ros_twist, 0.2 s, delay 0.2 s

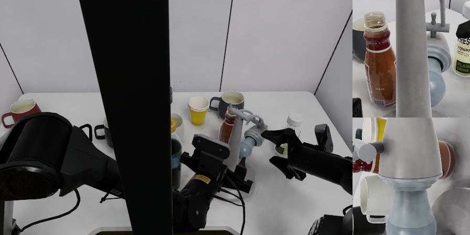R 271 -269 127, 75 51 -41, -23 -38 -89, 81. L 212 -137 166, 82 -51 -26, -53 -85 -1, 70. Camera -200 -13 653, 75 -1 -66, -2 -100 0

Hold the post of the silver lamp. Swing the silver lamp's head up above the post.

right_twist: {linear: {x: 0.047, y: 0.030, z: -0.027}, angular: {x: 0.02, y: -0.03, z: 0.02}}
right_gripper: {position: 0.080}
left_twist: {linear: {x: 0.068, y: -0.041, z: -0.023}, angular: {x: 0.00, y: 0.00, z: 0.00}}
left_gripper: {position: 0.070}
